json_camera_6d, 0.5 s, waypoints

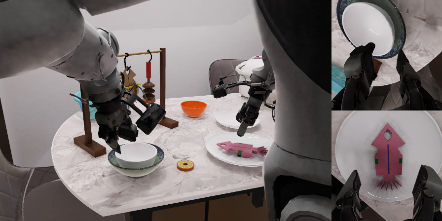R 231 56 830, -29 86 41, 35 -31 89, 86. L -109 83 676, 16 79 59, -46 59 -67, 30. Camera 407, 0 -95 -32
{"right": {"position": [0.231, 0.056, 0.830], "rotation": [-0.892, -0.398, 0.212, 0.348, -0.308, 0.885], "gripper": 0.086}, "left": {"position": [-0.109, 0.083, 0.676], "rotation": [0.876, 0.165, -0.453, -0.455, 0.589, -0.667], "gripper": 0.030}}

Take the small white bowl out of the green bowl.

{"right": {"position": [0.243, 0.101, 0.842], "rotation": [-0.903, -0.379, 0.203, 0.331, -0.313, 0.890], "gripper": 0.085}, "left": {"position": [-0.101, 0.126, 0.704], "rotation": [0.877, 0.157, -0.454, -0.452, 0.590, -0.669], "gripper": 0.029}}
